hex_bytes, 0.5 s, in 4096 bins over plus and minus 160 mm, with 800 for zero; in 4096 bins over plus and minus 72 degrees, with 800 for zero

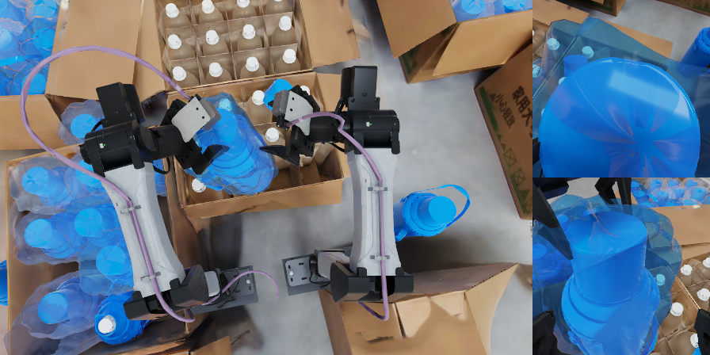R 9 578 238, -88 43 19, 18 -6 98, 90. L -114 600 233, 63 67 41, 57 -3 -82, 85. Camera 1397, 0 97 22, 100 0 0

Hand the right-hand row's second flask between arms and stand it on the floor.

8058097FC7FD8037F90008117F28567CD805818822
